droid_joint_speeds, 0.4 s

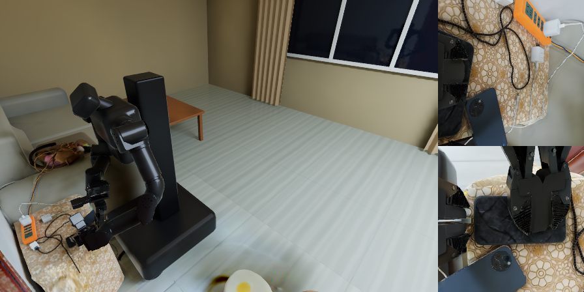R joints -2 -10 53 -105 -80 32 -86, 222 42 19, 24 -1 -97, -6 -100 0, 7. L joints -6 35 -38 -86 4 -3 -46, 332 32 27, 13 -84 -53, -99 -14 -3, 0. Camera 359 1141 1065, -60 -61 -52, -72 70 0

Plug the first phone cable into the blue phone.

[-0.12, -0.05, 0.09, 0.04, -0.11, -0.09, -0.01, 1.00, -0.01, 0.00, -0.01, 0.00, 0.01, 0.01, -0.02, 1.00]
